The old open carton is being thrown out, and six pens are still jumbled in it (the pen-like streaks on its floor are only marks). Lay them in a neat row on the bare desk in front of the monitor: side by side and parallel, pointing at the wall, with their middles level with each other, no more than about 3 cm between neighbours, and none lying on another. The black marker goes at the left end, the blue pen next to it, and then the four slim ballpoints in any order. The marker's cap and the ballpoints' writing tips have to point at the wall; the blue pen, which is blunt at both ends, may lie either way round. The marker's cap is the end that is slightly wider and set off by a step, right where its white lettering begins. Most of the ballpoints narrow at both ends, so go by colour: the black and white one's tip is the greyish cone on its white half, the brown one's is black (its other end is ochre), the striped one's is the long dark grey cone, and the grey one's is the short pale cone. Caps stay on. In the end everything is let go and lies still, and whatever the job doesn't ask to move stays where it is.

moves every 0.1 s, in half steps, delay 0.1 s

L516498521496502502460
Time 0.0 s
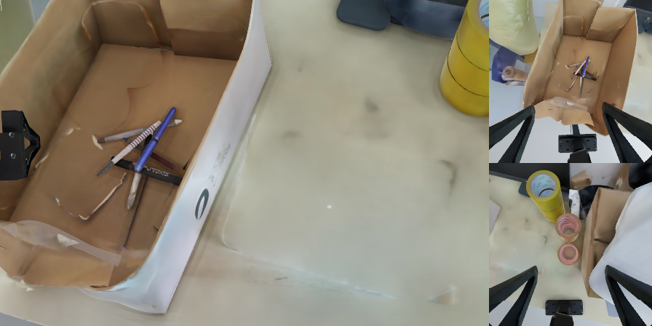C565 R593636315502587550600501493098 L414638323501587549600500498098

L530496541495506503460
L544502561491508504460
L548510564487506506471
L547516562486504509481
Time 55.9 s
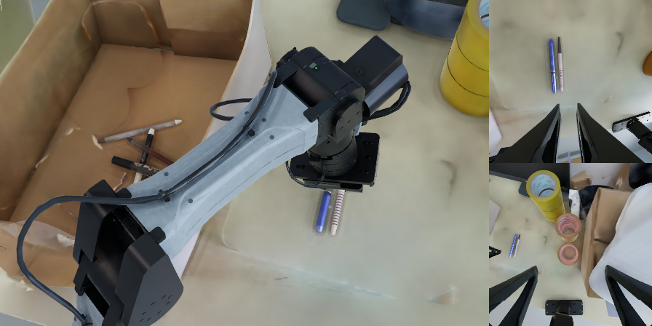C565 R593636315502587550600501493098 L512683325514599499597486482025

L431400523511442495500
L418416532511440495500
L411424537514440496500
L409440536514442496500
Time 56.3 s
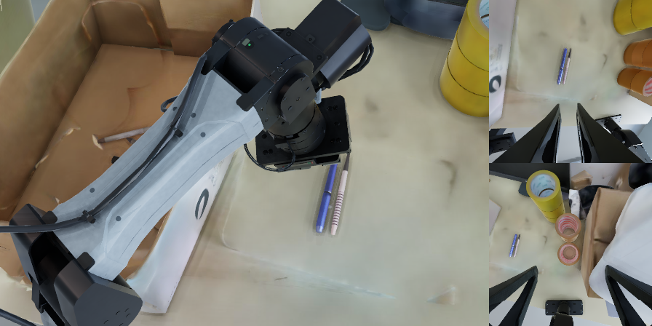C565 R593636315502587550600501493098 L503664327520597509598479505025

L408460534511446499500
L421486530506454504500
L423500534505456506500
L419506535503456507500
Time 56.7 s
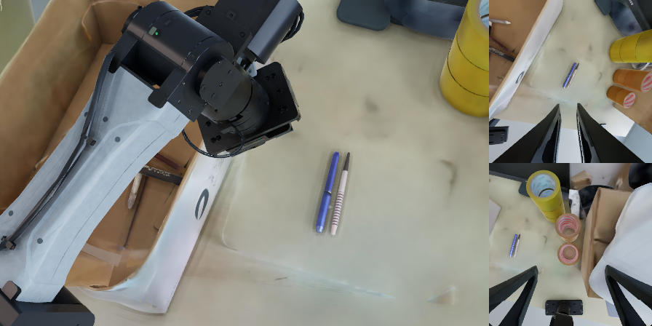C565 R593636315502587550600501493098 L490653330521596520593474526025

L421508535503458507500
L415506535504456509500
L411512531503456512500
L424518527501464513500
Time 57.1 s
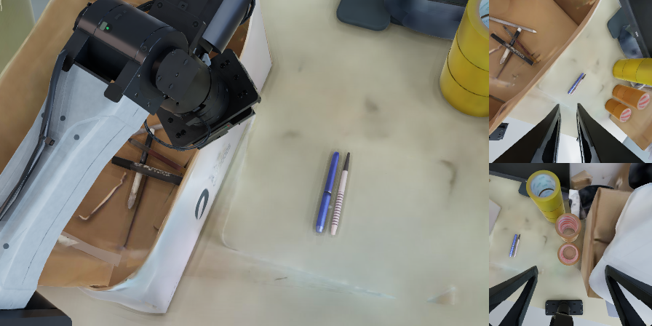C565 R593636315502587550600501493098 L478651334516595525587474543025

L420524527500462513500
L415528526496460515500
L427530523496464515500
L422534523494462516500
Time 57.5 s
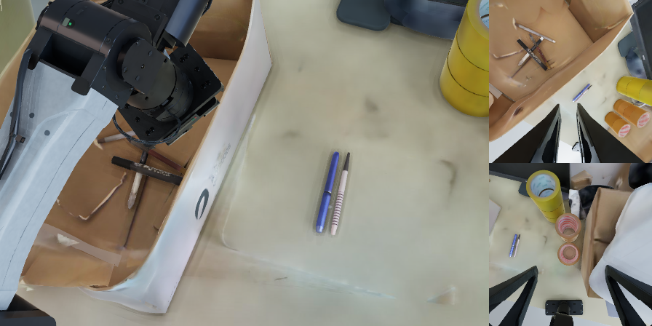C565 R593636315502587550600501493098 L467652336508596526579478557025

L419542520492462517500
L431538517494466516500
L427546519492464517500
L425552520491462518500
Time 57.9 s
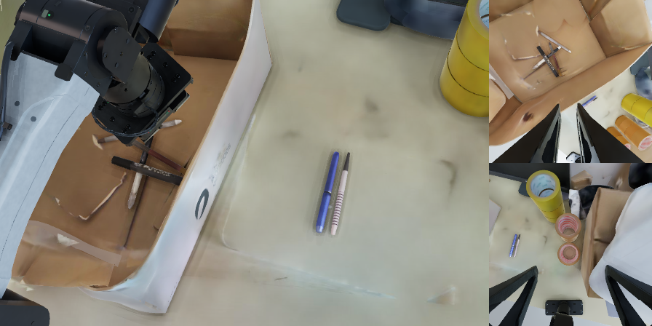C565 R593636315502587550600501493098 L457655338500597524571483569025

L435550517492468515500
L436562523491466518500
L442578527489466518500
L446580532489468518500
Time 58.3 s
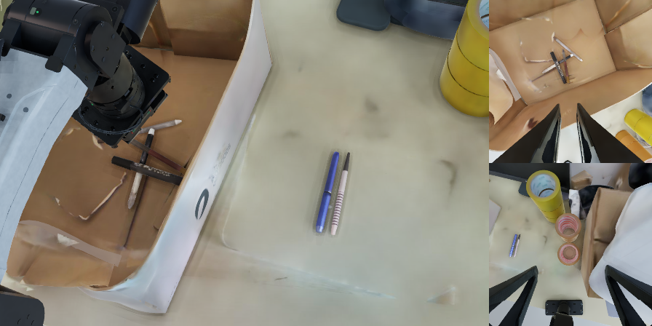C565 R593636315502587550600501493098 L449659339493598519561489578025

L447596534486466518500
L452610534486464518500
L454612530483464517500
L463616529485464516500
